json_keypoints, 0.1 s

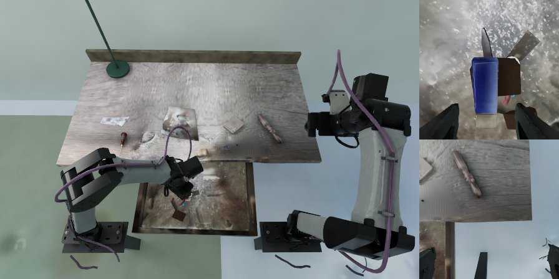R 275 -400 298, 45 -1 -89, 0 -100 1, 90. L 170 61 -21, 5 -2 -100, -62 -79 -1, 46. Camera -80 -41 877, 47 -2 -88, 0 -100 2
{"right": {"points": [221.6, -398.3, 405.9, 275.2, -345.1, 297.7, 275.1, -454.7, 299.2]}, "left": {"points": [164.1, 63.5, 99.2, 149.4, 34.8, -21.1, 190.4, 87.0, -20.2]}}

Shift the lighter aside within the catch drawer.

{"left": {"points": [161.2, 67.8, 96.1, 145.6, 43.3, -25.0, 186.0, 95.5, -22.7]}}
